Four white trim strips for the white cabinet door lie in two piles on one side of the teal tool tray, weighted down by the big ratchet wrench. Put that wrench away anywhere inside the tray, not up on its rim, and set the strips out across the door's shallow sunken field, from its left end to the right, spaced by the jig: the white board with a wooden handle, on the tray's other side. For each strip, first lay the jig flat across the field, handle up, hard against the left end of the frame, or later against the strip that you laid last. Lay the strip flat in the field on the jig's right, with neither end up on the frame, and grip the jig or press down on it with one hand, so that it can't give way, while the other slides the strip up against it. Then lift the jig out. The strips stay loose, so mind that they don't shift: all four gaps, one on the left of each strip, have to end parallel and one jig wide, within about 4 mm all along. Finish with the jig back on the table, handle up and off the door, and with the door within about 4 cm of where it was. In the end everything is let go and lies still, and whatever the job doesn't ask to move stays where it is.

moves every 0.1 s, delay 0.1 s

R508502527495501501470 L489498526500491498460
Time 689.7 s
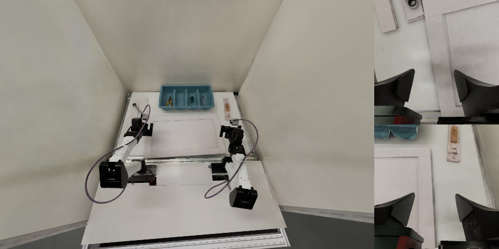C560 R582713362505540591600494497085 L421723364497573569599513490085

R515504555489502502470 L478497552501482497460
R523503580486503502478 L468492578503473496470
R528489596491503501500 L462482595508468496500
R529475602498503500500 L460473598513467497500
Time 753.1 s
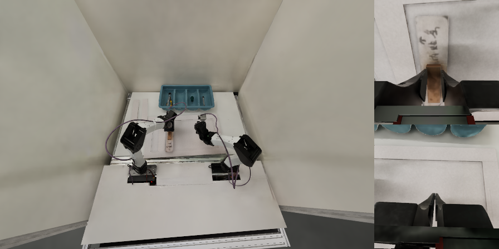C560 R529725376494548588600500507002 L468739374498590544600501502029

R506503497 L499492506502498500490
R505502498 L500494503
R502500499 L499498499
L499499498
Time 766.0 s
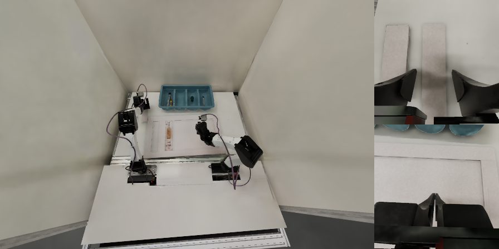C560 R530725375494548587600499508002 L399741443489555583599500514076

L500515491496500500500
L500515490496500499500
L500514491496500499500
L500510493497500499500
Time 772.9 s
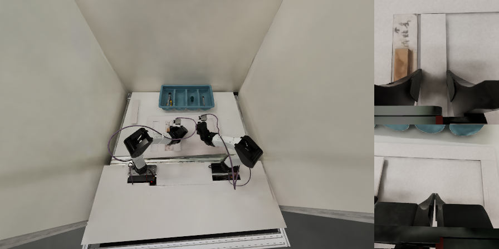C560 R530725375494548587600499508002 L483739370494559581600502506053

L502497501
L501498501
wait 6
L501498500
hold
hold
hold
hold
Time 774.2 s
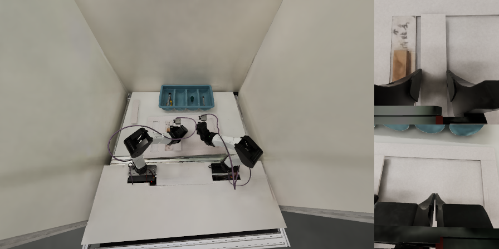C560 R530725375494548587600499508002 L484738371494558581600501506053

hold
hold
hold
hold
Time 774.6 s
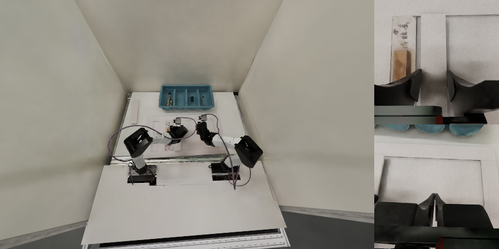C560 R530725375494548587600499508002 L483738370494559581600502506053

hold
L501501500499500500490
L501503501498500500490
L501505501497500499490
L500508501495500499490
L498511500494500500490
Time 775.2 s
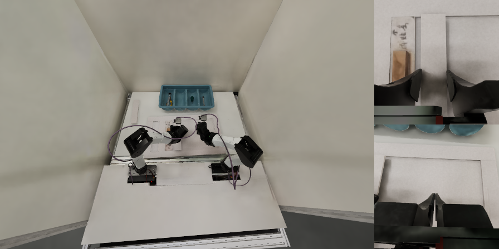C560 R530725375494548587600499508002 L484738371495560580600501506053

L498513500494500500490
L498513499494500501490
L498513498495500501490
L498511501496500501490
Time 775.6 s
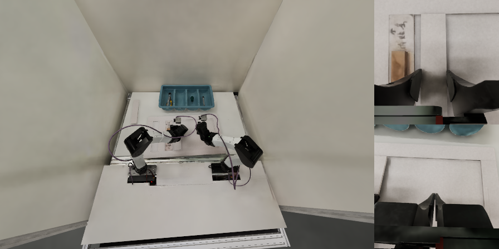C560 R530725375494548587600499508002 L484739371495563578600501505053

L498510504497499500490
L498509506
L498509506
L499508504
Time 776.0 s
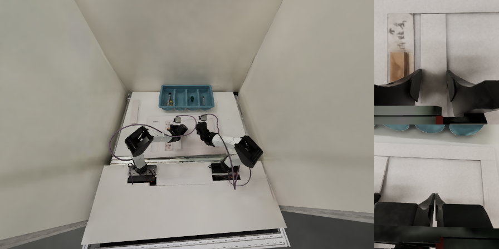C560 R530725375494548587600499508002 L483740372495564577600501506053

L500508503
L500507502
L500507502
L499507501
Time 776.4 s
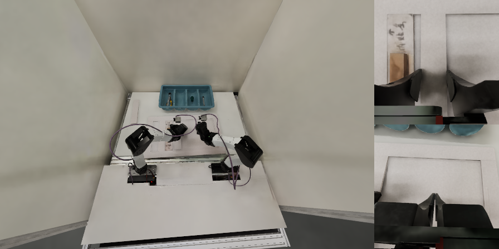C560 R530725375494548587600499508002 L484741373495564576600500506053

L499507501
L499507500
L499506500
L499505500
L499504500
